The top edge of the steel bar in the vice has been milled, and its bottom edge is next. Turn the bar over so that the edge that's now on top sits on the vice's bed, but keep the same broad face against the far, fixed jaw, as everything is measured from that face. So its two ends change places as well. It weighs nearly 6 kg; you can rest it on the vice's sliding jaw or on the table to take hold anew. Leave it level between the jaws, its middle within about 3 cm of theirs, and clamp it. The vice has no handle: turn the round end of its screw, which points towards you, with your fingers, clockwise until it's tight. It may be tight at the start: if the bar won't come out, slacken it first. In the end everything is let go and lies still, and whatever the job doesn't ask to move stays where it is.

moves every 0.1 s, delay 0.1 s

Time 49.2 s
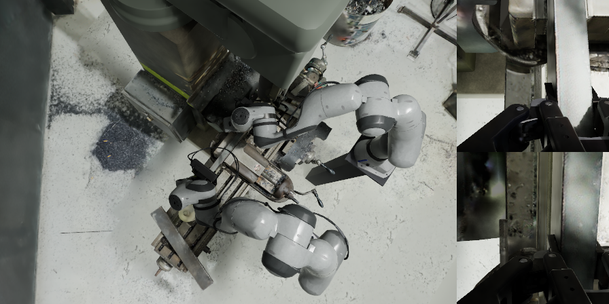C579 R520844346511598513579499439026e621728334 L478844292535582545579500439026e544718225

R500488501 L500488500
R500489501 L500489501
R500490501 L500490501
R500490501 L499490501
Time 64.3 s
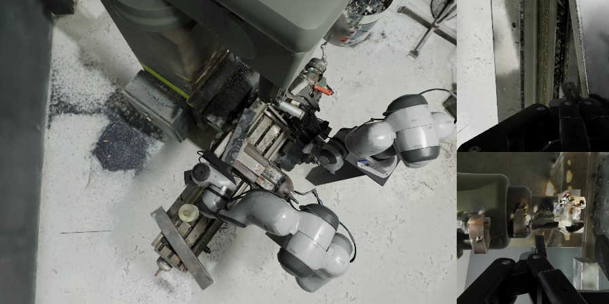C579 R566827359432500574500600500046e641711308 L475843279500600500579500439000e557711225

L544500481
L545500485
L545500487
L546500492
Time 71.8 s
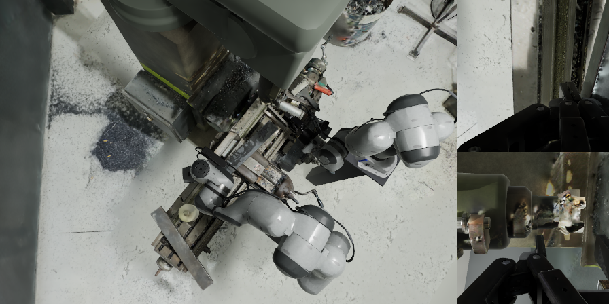C579 R566827359432500574500600500046e641711308 L471842283498600502579503439000e553712225

L513501482499500498500
L509502488
L506502492
L502497497
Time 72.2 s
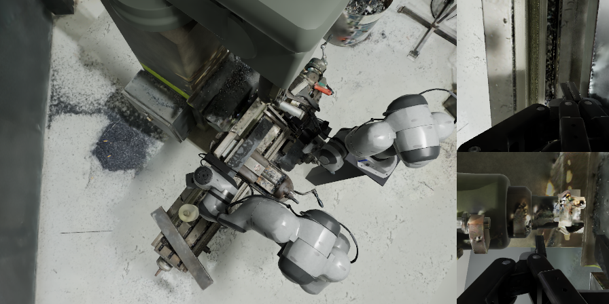C579 R566827359432500574500600500046e641711308 L475842277500600500579501439000e556710221

L501492499
L498482501
L496475503
L495478503
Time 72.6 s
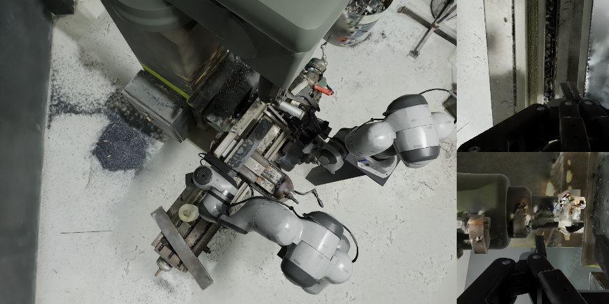C579 R566827359432500574500600500046e641711308 L475837277500600501579501439000e558709220

L497487501
L499497500
hold
hold
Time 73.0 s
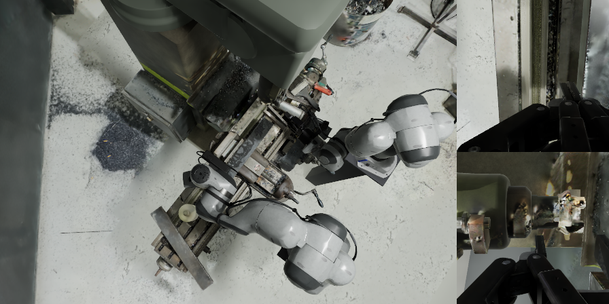C579 R566827359432500574500600500046e641711308 L474832278500600501579500439000e560707219

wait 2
R498502497500500500508 L502501499502501502540
R496503494500500500508 L504500498506502503540
R491507486500500500506 L512500496514504507540
R487509480 L517499493520506510540
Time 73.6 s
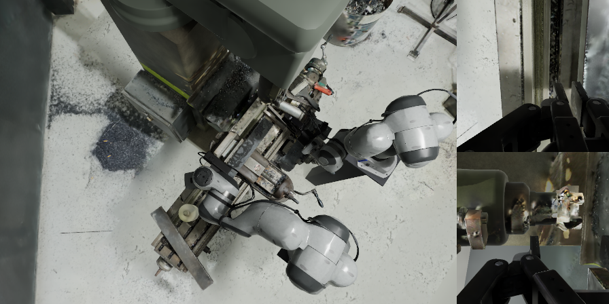C579 R565828357432500574500600500054e640712307 L475832278497600506578507437015e562706217

R481512472 L520500494523507510534
R488508483 L516501494518505509526
R487509481 L510500499515505507517
R493505491 L510500496514504507509
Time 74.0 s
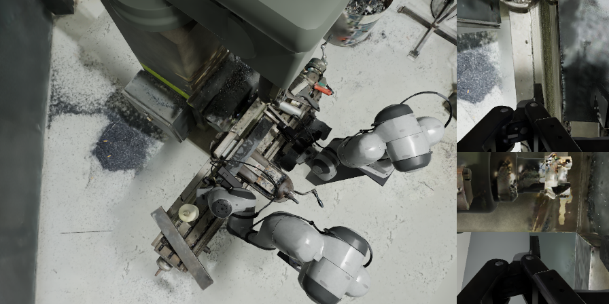C579 R559832348432500573500600500054e635716302 L481831275486593534570534437049e571702210

R495503493 L508499497510503506500
R492506488 L508500495510503506500
R492505488 L511499496514504508500
R485510478 L514500493517505507500
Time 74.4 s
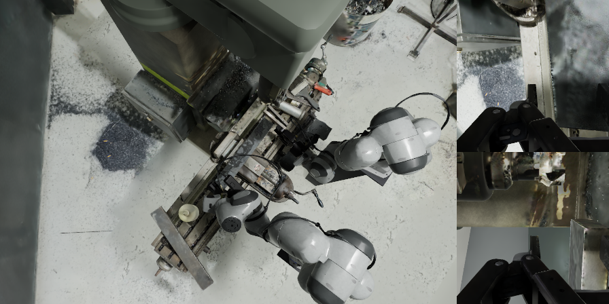C579 R555834344432501573500600500054e633718301 L485831274481585549563549440054e574701208

R492506489 L514498494518505510500
R486508482500499500500 L517497492524506514500
R482510478 L521496490530508517500
R477512480 L522503488532508520500
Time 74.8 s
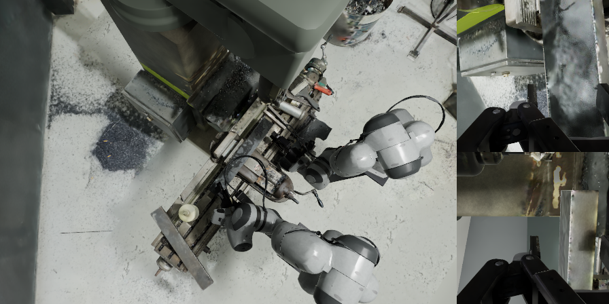C579 R550837336431501573500600500054e629722297 L492830272475564573549573453054e575701204

R478510489 L517507486531507522500
R480504506 L509519494524504523500
R480501513 L502525499521502523500
R482501517 L497525505516500519500
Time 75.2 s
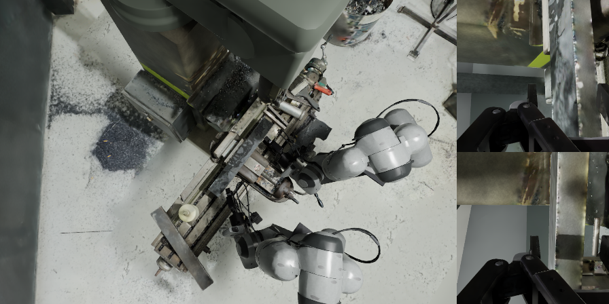C579 R542841334432500573500600500054e625727296 L498834269470521593518597485054e558706206

R485502514 L494520510512500515500
R490501508 L491510519506500509500
R493500505 L492506523503500504500
R497500502 L492502522
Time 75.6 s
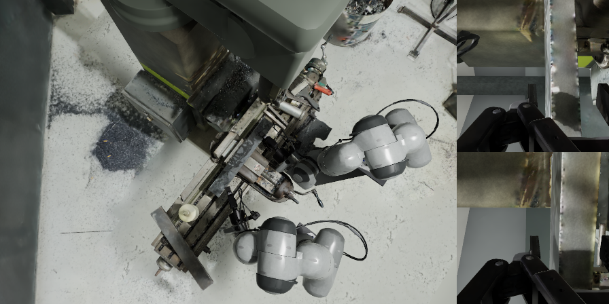C579 R537841339432500573500600500054e623728298 L496840274469500595500600500054e535722215

L492502520
L495503512
L497502508
L498502502
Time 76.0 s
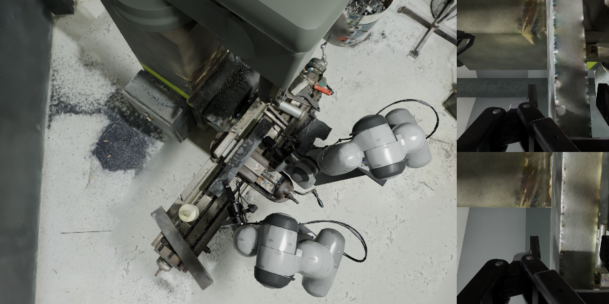C579 R536841339432501573500600500054e623728298 L494840281469499595499600500054e535723217

L499502501
L500502501
hold
hold
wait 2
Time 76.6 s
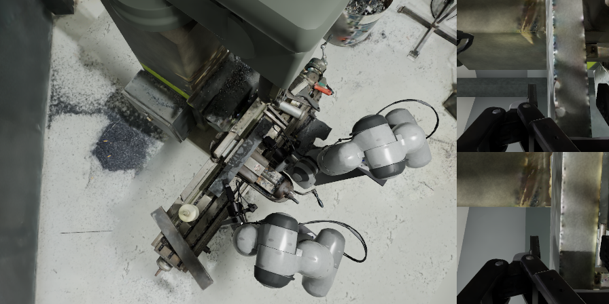C579 R536841339432501573501600500054e623728298 L494841281469500595499600500054e535723218

hold
hold
hold
R500497500499500499479 L499497500499500498480
R499494501498500497479 L499495500498500496480
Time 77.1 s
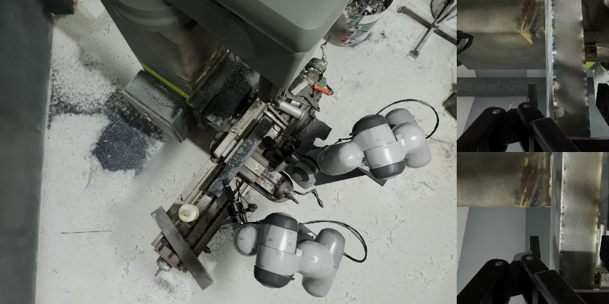C579 R536841339431501573501600499053e623727299 L494841281468500595500600500052e535722217

R499493502495500493482 L499493501495500493483
R499495502493500490491 L500494501492500491492
R497492503491500487500 L498493503490500487500
R497488504491500486500 L497489504490500485500
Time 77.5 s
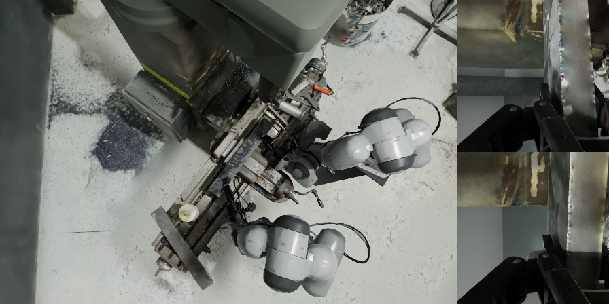C579 R536841339432516572513599490033e628721303 L493841281469513594512599490034e543716216

R495484505489500485500 L496486504489500484500
R494483506490501485500 L495485505489500484500
R493484506489501484500 L494487506489500484500
R492486506489501484500 L492488506489500483500
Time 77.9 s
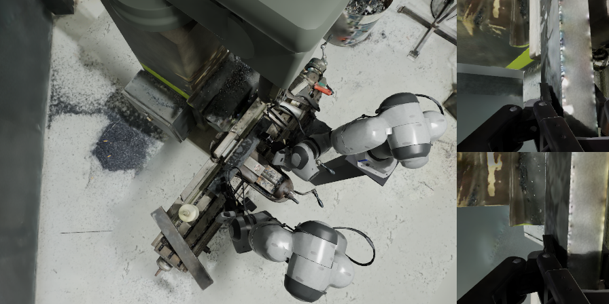C579 R535840340439545566536589473033e637713312 L492839282475537589535589473034e557707213

R491487507489500483500 L492489507489500483500
R490487507489500483500 L491490507488500483500
R490488507489500483500 L491492507488500483500
R490490506489500483500 L491493506488501483500
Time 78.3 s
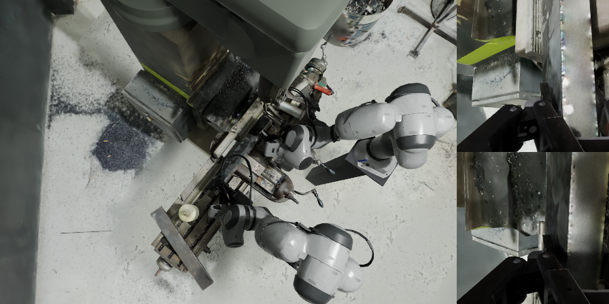C579 R533838341454570555557570458033e641710318 L490837284487558581557571458034e564704212

R490491506489500484500 L492494506489501484500
R491493505489500484500 L492496505489500484500
R491495504490500486500 L493498504489500486500
R492496503490501486500 L493499504489500487500
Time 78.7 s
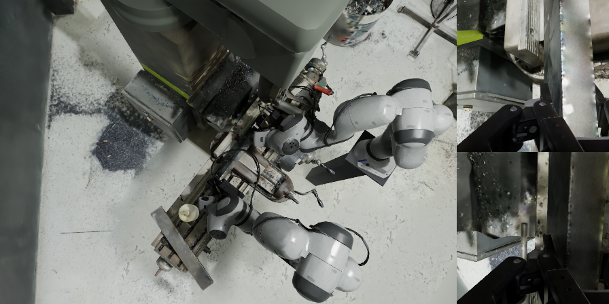C579 R531836344472587542571548448033e641710321 L488835286502572570571548448034e563705213

R494498502491500487500 L494500503491500487500
R494499501491500488500 L495500503492501488500
R495500501492500490500 L496500502492501490500
R496501500493500490500 L497500501492500491500
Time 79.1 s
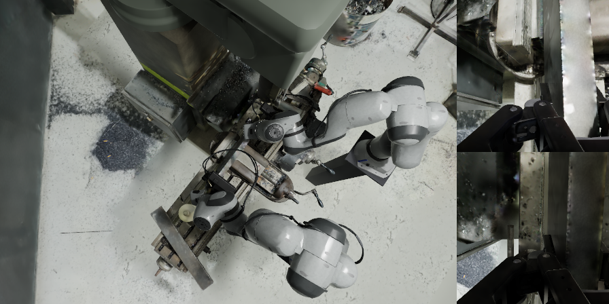C579 R529836345488595530577528443033e638713324 L486835287516578560577528443034e559707215

R497501500493500491500 L497500501493500491500
R497501500494500491500 L498501501494500492500
R498501500494500492500 L497501500495500493500
R498502499495500493500 L499500501495501493500
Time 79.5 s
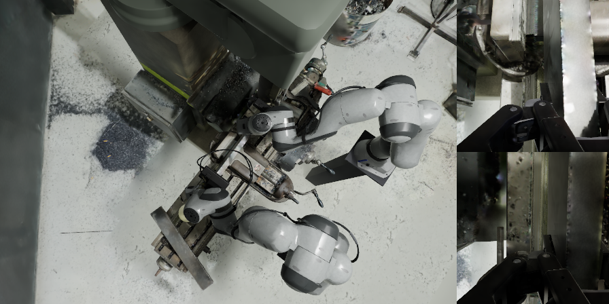C579 R528836346500598522580513441033e633716327 L485836288525581553580513441034e556709218

R499502497495500494500 L499500500495501494500
R501502496495500494500 L500500498496501494500
R502502496496500494500 L501500498497500496500
R501502497496500495500 L500500499497500496500
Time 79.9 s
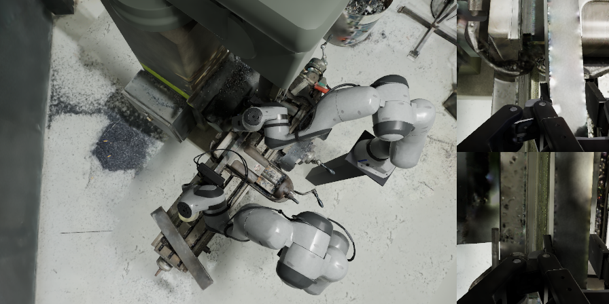C579 R527836346508598517580504440033e630718328 L485836288532582548580503441034e553711220

R501502497498500497500 L499500499498501498500
R501501497 L499500500
R501501497499501500500 L499500500
R501501498 L499500500
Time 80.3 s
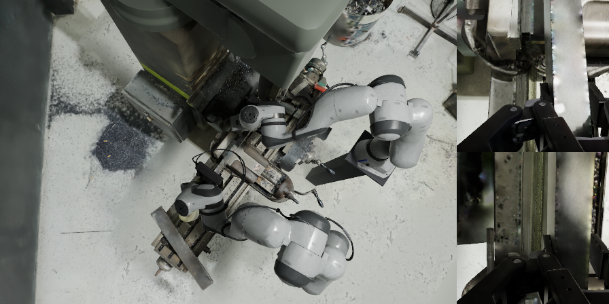C579 R527836346511598515580500440033e629720329 L484836288534582546580500440034e552712220

R502501498 L498500501500501500500
R502501498
R502501498
R502501498
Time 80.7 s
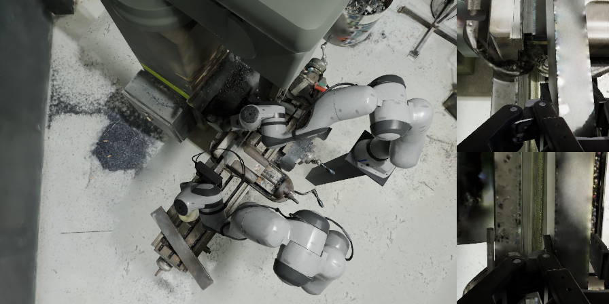C579 R527836346510598514580500440033e629720329 L484836289534582546580501440034e551712221

R502501498
R501501498
hold
hold
hold
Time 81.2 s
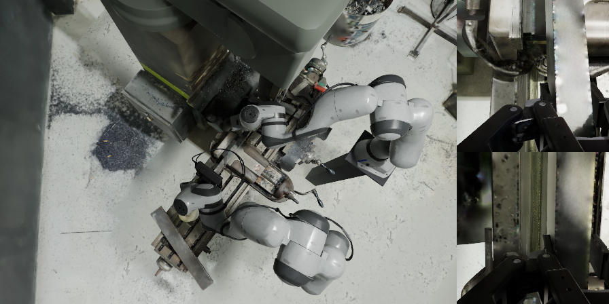C579 R527836346511598514580500440033e629720329 L484836289535582546580500440034e551712221

hold
R500500499500501500466 L500500500500501500466
R500500500500501500466 L500500500500501500466
R500500500500500500469 L500500500500500500469
R500500500500500500474 L501501499499500500474
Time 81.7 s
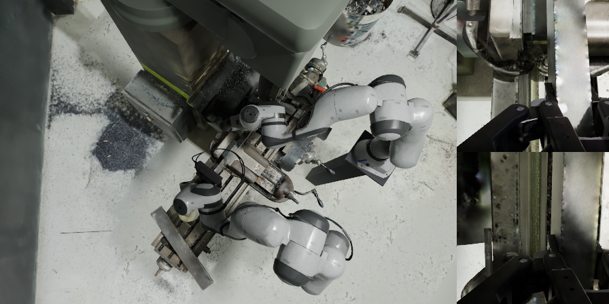C579 R528836345511599513579500439026e629720329 L484836289535582546579501439025e551712221

R500500500500500500474 L501501499499500500474
R500500500500500500474 L501501499500500500474
hold
hold
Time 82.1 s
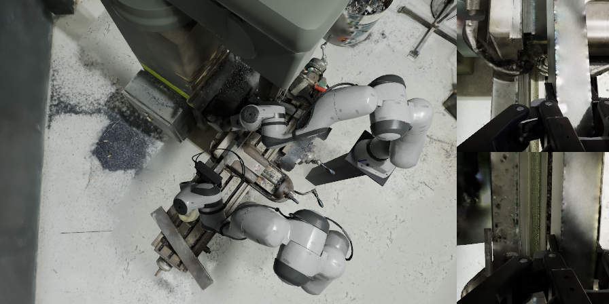C579 R527836345511599513579500439026e629720329 L484836289535582546579501439026e551712221

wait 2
R500497500 L501498500
R500494500 L501495500
R500494500 L501495500
R500494500 L500495500
R499494501 L500495500
R499494501 L500495501
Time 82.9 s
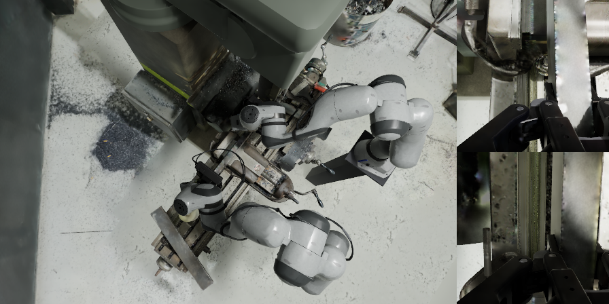C579 R528836345511598513579499439026e629720329 L484836288535582546579500439026e551712221

R499494501 L499495501
R499494501 L499495501
R498494502 L499495501
R498494502 L499495501
R498494502 L499495502
R498495502 L499495502
R498495503 L499495502
R498495503 L499495502
R497494503 L499495502
R497493503 L499493502
R497492503 L498492502
R496489504 L497490504
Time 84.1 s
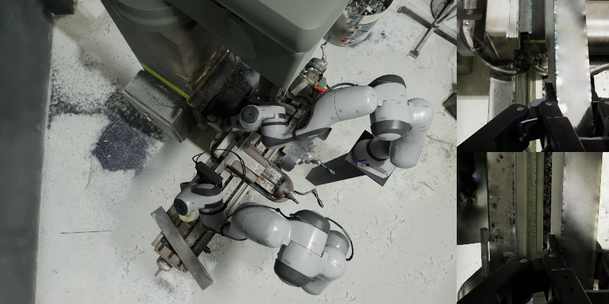C579 R528836345512599513579499439026e629719329 L484836288535582545579500439026e552712221

R494487506 L496488505
R491488509 L493489508
R490490510 L491490510
R490492510 L492493509
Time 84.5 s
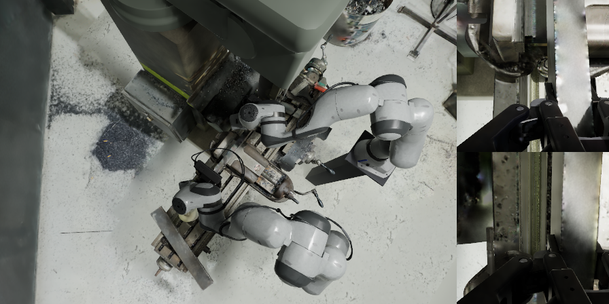C579 R527834346511599513579499439026e629719329 L483833289535582545579500439026e552712221

R492494509 L493495509
R492494508 L493496508
R492494509 L493496508
R492494508 L494496507
